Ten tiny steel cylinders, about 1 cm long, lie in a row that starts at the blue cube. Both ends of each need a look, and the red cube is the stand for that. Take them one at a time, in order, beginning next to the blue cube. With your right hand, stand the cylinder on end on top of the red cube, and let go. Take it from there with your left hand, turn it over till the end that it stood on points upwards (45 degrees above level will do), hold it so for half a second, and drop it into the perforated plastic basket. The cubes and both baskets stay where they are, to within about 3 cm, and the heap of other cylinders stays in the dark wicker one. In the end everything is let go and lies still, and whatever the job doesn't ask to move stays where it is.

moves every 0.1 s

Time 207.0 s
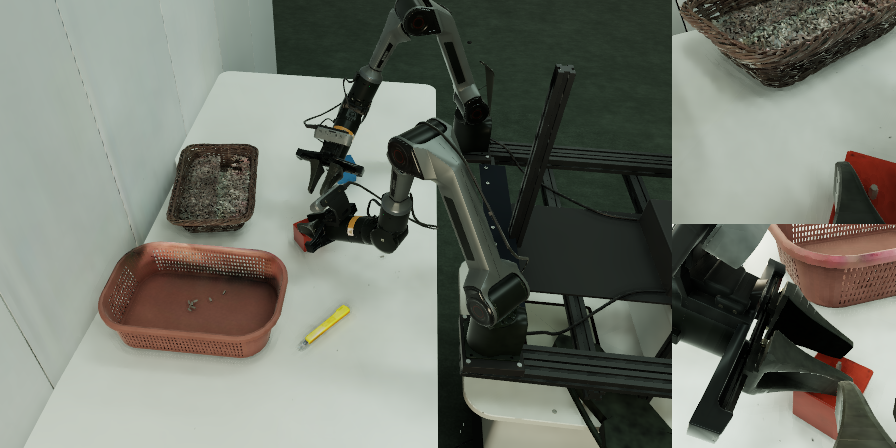C544 R490720500463543418409500541022 L483733489424539552558502582030

R500500501500501499500 L494501500502498502500
R499498499498500500500 L495498500503498502500
R498495497497500500500 L495498500503498502500
R498494496496499500500 L496499499502498502500
R498496497 L496499499
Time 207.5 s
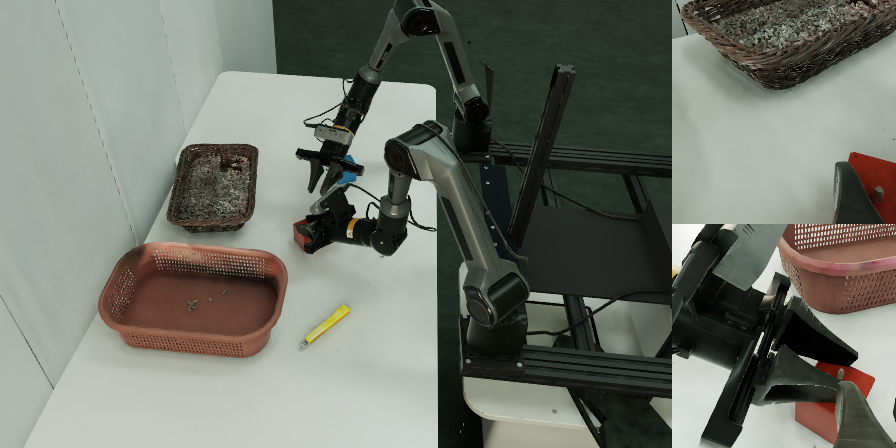C544 R490719499464541416408501540022 L482733490423537553557503582030

R498498498 L497499499
L497499499
L498499498
L498499498
L498499498
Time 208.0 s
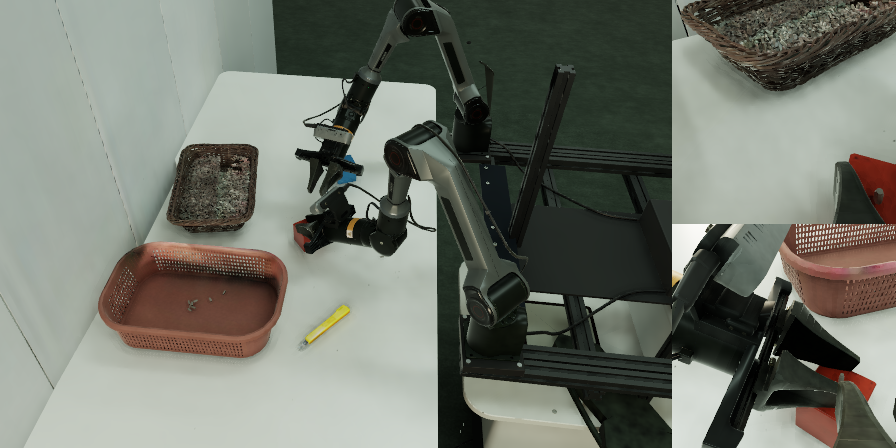C544 R490718499464540416408501540022 L482733490423536553557503582030

L498499498
L498499498
L498499499
L498499499
hold
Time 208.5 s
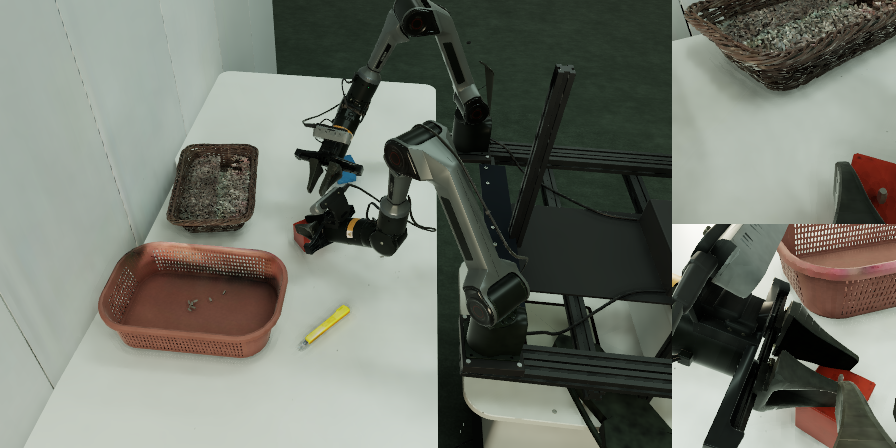C544 R489718499464540416408502540022 L482733489423536552557503582030

hold
L499499500501500500495
L499499500501500500495
L499499500501500500495
L499499500501500500495
L499499500500500500495
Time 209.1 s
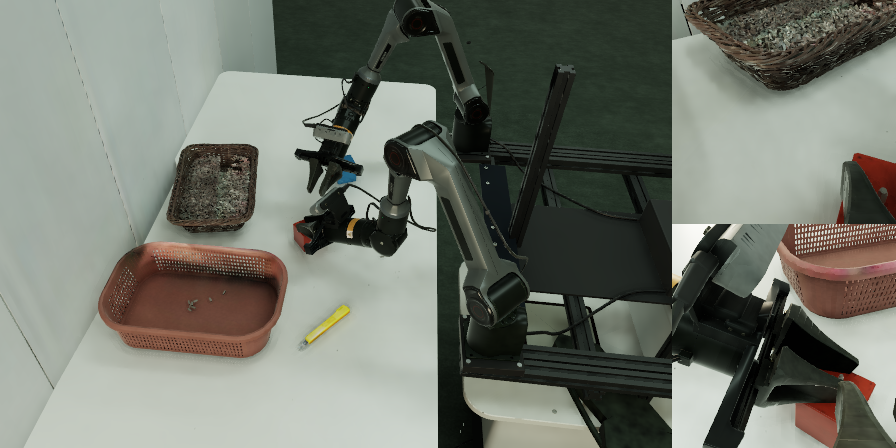C544 R489718499464540416408502540022 L482733489422536552556502583022

L499499500500500500495
L499499500500500500495
L499499500500500500495
L499499500500500500495
L499499500500500500495
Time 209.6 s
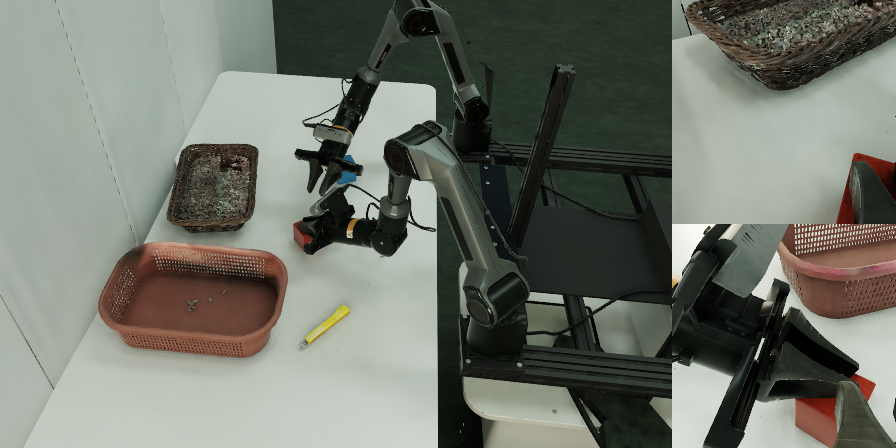C544 R489718499464540416408502540022 L482733489422536552556502583013

L499499500500500500495
L499499500500500500495
L499499500500500500495
L499499500500500500495
hold
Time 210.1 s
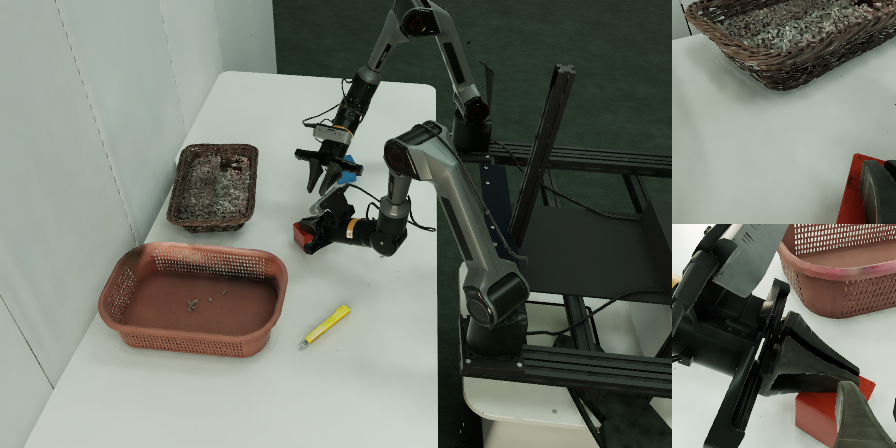C544 R489718499464540416408502540022 L482733490423536552556502583003

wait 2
L500500501500500500508
R503499503504506499500 L497485498497504506500
R506498507509512497500 L494470495494508511500
R506498508509513496500 L494471494494508512500
R510498505510513495500 L490473489493509512500
R514499503510513494500 L486474484492510512500
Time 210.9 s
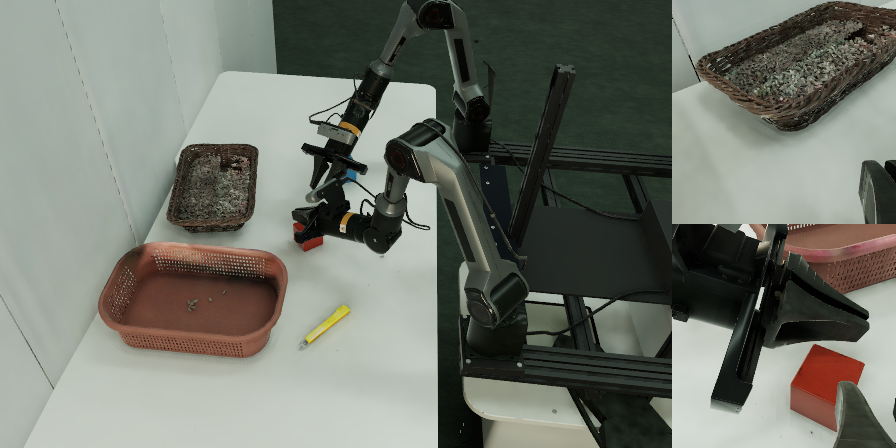C544 R492718501455550426414500552022 L478723487423529557562514577004

R515500502510512493500 L485474482492509513500
R518502499510512492500 L482476481492509512500
R521504496510511491500 L481479479492510512500
R524506494511511491500 L478480477492510512500
R518505496508508493500 L484485484494508509500
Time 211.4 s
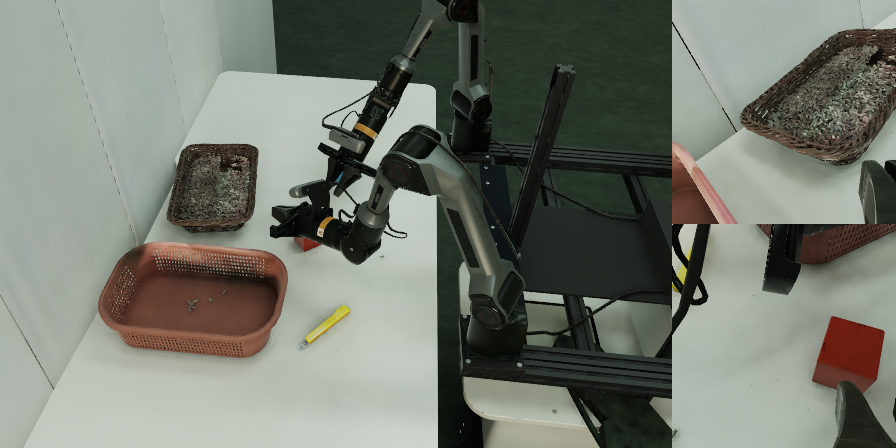C544 R499719498452565441422500563022 L468713478426522563567531568004

R520506495508508492500 L482485485495507508500
R524507491508507490500 L479484482495507509500
R527509487509507489500 L474482478494508511500
R520505491507506492500 L480486483495507508500
R518504490507506492500 L480488483496507508500
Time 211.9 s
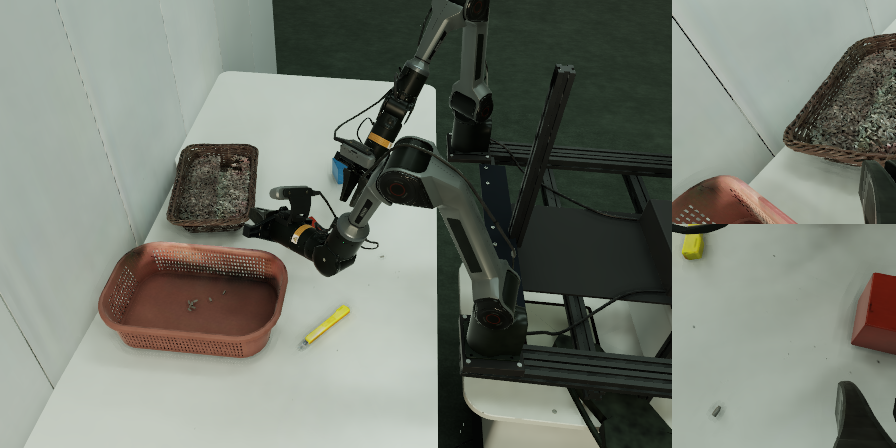C544 R508723494457577453428501569022 L458707470429518568568544559004

R519505487507506491500 L477489480496507507500
R522507484508507489500 L473487477496508508500
R518507489507506491500 L480494481497506505500
R518511491507506490500 L480497481496506505500
R518512490508507489500 L477498479496506505500
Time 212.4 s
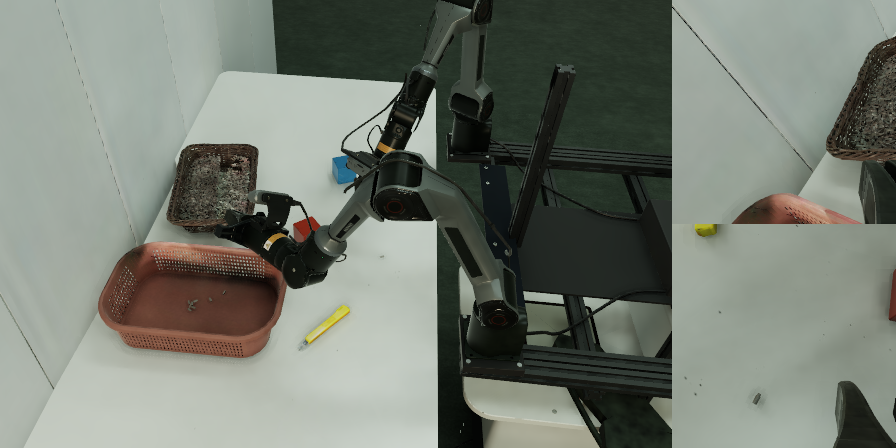C544 R515725488463585464433502574022 L447701462433513573566555550004

R520513487509507488500 L473495477495507507500
R517510491507506490500 L480497481497505505500
R516511493507506490500 L480497481497506505500
R515512493508507489500 L477497479497507505500
R517513491509508488500 L473495476497508507500
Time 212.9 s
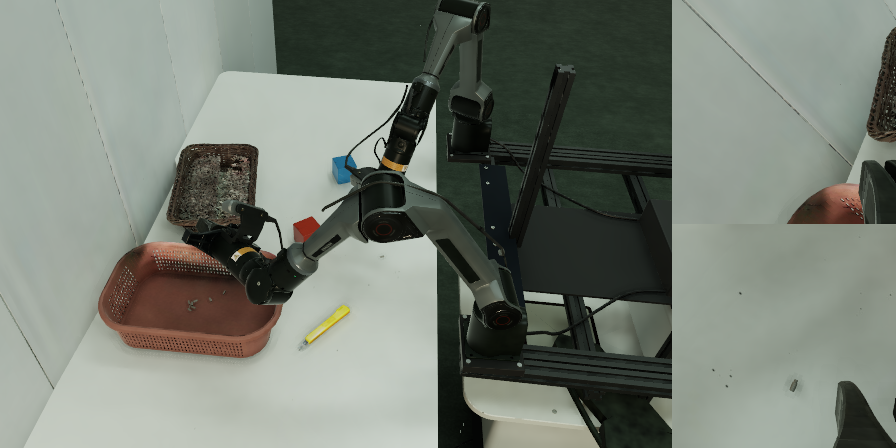C544 R521729483473593475440503580022 L435699452438511577563566541004

R515510494507507490500 L480497481498506505500
R516512493508509488500 L481497482498507505500
R517515491510511485500 L479498481498508506500
R518518490511514482500 L482498484498507505500
R518519492511515480500 L488500486499505503500
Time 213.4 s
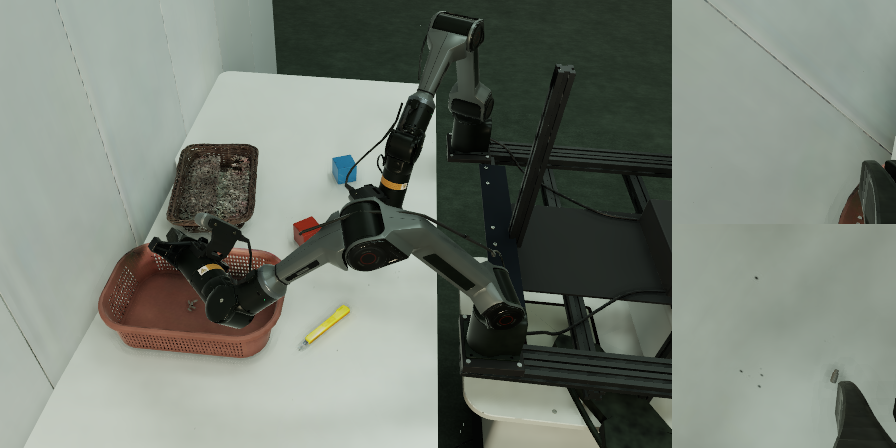C544 R525735477487599489452504588022 L425696443442509581558574533004

R516517496510515481500 L496502494487505520500
R513515499509513482500 L501503499475506538500
R510512501508512485500 L503503501465506553500
R507510503507511486500 L503503501461507558500
R504507504506509489500 L502503501461506559500
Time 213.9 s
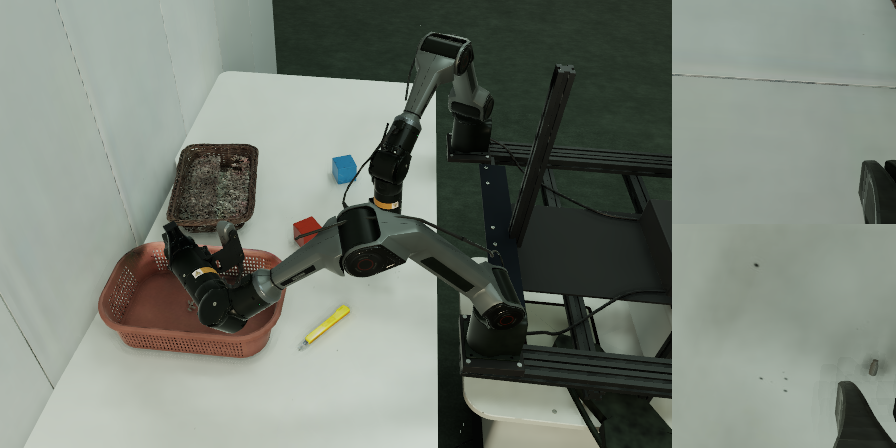C544 R529741475506600499468503595022 L424696442444509582506600493004

R504506505505508490500 L502502501461506559500
R504504504504506493500 L502503501460506560500
R504502504503504494500 L502502500460506560500
R497507506503502497500 L502502500461506560500
R492512507503501499500 L502502501463506556500
